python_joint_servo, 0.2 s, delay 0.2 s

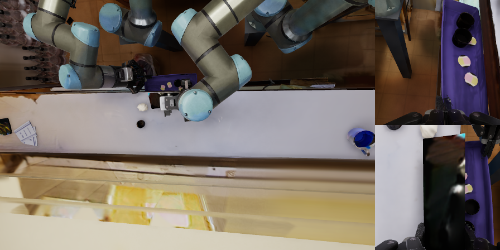R joints -145 -106 104 -104 -98 -146, -336 -15 374, -5 30 -95, 100 2 -4, 48. L joints 247 -132 124 -73 -63 61, -253 148 297, -5 -49 -87, -99 -6 9, 3. Camera -248 -193 1177, -22 21 -95, -5 -98 -20
right.servo_j([-2.524, -1.853, 1.811, -1.819, -1.705, -2.550])
right.gripper.move(0.048)
left.servo_j([4.313, -2.298, 2.160, -1.276, -1.092, 1.057])
left.gripper.move(0.003)

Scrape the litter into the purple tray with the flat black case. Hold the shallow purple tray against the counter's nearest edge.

right.servo_j([-2.451, -1.634, 1.597, -1.821, -1.705, -2.549])
right.gripper.move(0.008)
left.servo_j([4.105, -2.321, 2.141, -1.135, -1.136, 0.832])
left.gripper.move(0.000)
